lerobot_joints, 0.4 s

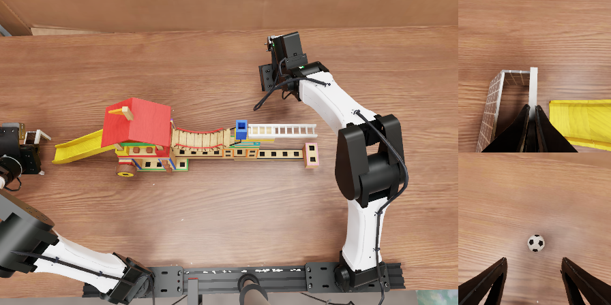R joints 16 126 97 -26 3 5, 545 -102 83, 58 12 -80, 20 -98 0, 54. L joints 54 114 69 -15 36 45, 346 555 61, 71 -3 -70, -2 -100 2, 8. Camera 27 32 872, 34 0 -94, -2 -100 -1
{"right_j1.pos": 16.1, "right_j2.pos": 125.9, "right_j3.pos": 96.5, "right_j4.pos": -26.2, "right_j5.pos": 2.6, "right_j6.pos": 4.8, "right_grip.pos": 60, "left_j1.pos": 53.7, "left_j2.pos": 114.2, "left_j3.pos": 68.7, "left_j4.pos": -14.7, "left_j5.pos": 35.7, "left_j6.pos": 44.7, "left_grip.pos": 9}

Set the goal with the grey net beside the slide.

{"right_j1.pos": 16.1, "right_j2.pos": 125.9, "right_j3.pos": 96.5, "right_j4.pos": -26.2, "right_j5.pos": 2.6, "right_j6.pos": 4.8, "right_grip.pos": 61, "left_j1.pos": 53.2, "left_j2.pos": 114.3, "left_j3.pos": 68.8, "left_j4.pos": -14.2, "left_j5.pos": 35.6, "left_j6.pos": 44.4, "left_grip.pos": 41}
